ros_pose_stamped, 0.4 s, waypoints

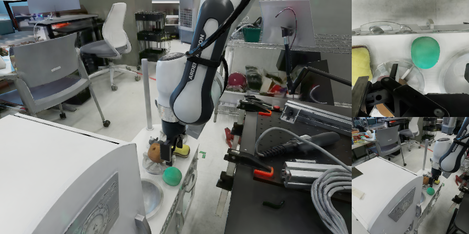R 534 40 122, -3 0 -100, -1 100 0, 89. Camera 331 515 620, 32 -77 -55, -92 -39 0
pose: {position: {x: 0.5344, y: 0.0401, z: 0.1222}, orientation: {x: 0.003, y: -1.000, z: -0.001, w: 0.014}}
gripper: {position: 0.0886}

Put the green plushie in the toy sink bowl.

pose: {position: {x: 0.5430, y: 0.0429, z: 0.1158}, orientation: {x: 0.000, y: -1.000, z: 0.002, w: 0.005}}
